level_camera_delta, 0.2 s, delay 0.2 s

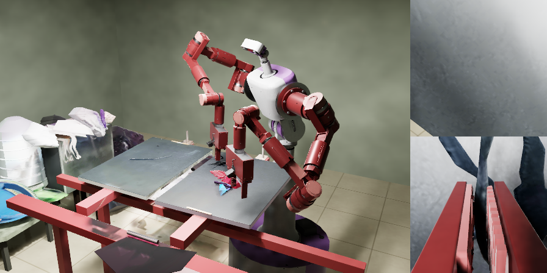R 61 764 1792, -3 100 -1, -23 0 97, 5. L 132 732 1401, 2 100 1, -34 -1 94, 92. Camera 810, 0 34 94, 100 0 0

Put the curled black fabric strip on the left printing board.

R579507476501487497495 L502501500500500500500
